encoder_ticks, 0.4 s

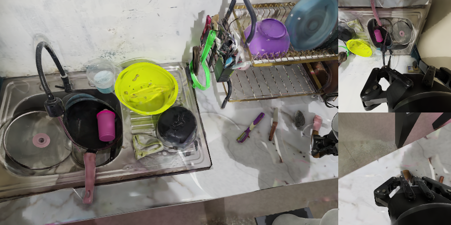R joints -24 -5 -14 -165 -8 152 -6, 244 -572 55, -14 7 -99, 45 89 0, 21. L joints 1 -64 9 -161 2 127 5, 350 434 400, 49 -3 -87, 1 100 -3, 87. Camera 127 58 794, 43 -14 -89, -17 -98 7
1773,1997,1889,171,1961,3776,1983,21,2064,1324,2145,214,2072,3493,2109,87

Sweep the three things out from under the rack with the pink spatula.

1766,2080,1885,198,1998,3849,1980,0,2064,1324,2145,214,2072,3493,2109,87
